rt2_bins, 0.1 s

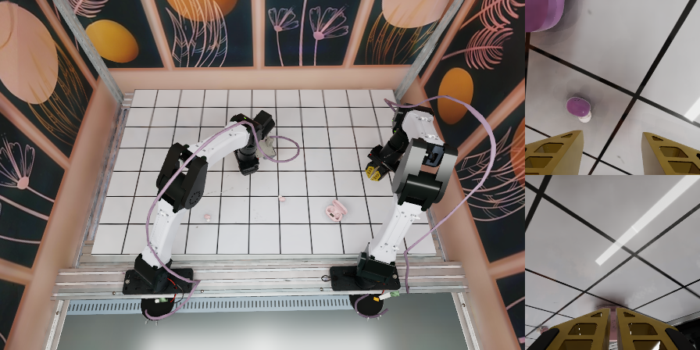R 305 -366 85, -25 29 -92, -77 -64 0, 5. L 384 52 46, 16 10 -98, -92 -35 -18, 36. Camera -164 1 953, 48 -1 -88, -2 -100 0

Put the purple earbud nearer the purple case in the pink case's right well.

0 128 128 128 128 128 128 255 130 129 127 129 128 128 159
